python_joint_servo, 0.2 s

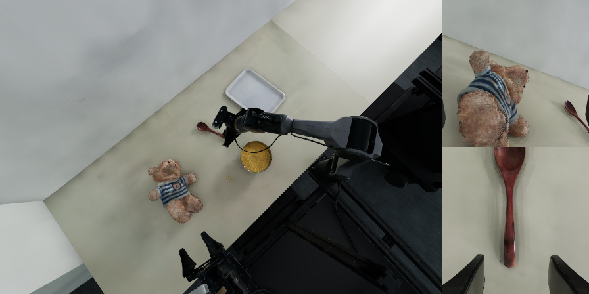R joints 31 109 -82 -5 44 10, 407 -94 124, 35 11 -93, 34 -94 2, 44. L joints -1 -3 -1 -23 14 -3, 186 273 217, 98 -11 -13, -5 -91 42, 99. Camera 259 83 826, 16 -15 -98, -69 -73 0
right.servo_j([0.546, 1.899, -1.431, -0.081, 0.775, 0.180])
right.gripper.move(0.044)
left.servo_j([-0.017, -0.047, -0.014, -0.406, 0.238, -0.049])
left.gripper.move(0.099)

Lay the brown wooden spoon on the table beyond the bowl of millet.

right.servo_j([0.545, 1.888, -1.441, -0.066, 0.792, 0.172])
